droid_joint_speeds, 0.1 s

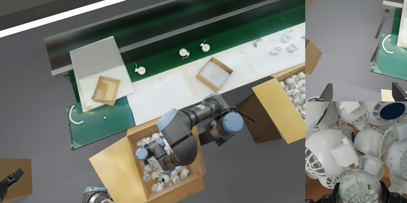R joints -3 -144 -113 -13 90 -170, 163 45 -110, 0 0 -100, -97 24 0, 61. L joints -44 -53 -110 -86 70 41, 372 537 544, 49 0 -87, 2 -100 1, 87. Camera 81 22 1379, 26 -18 -95, -57 -82 0

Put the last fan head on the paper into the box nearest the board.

[0.00, 0.00, 0.00, 0.00, 0.00, 0.00, 0.00, 0.00, 0.00, 0.00, 0.00, 0.00, 0.00, 0.00]
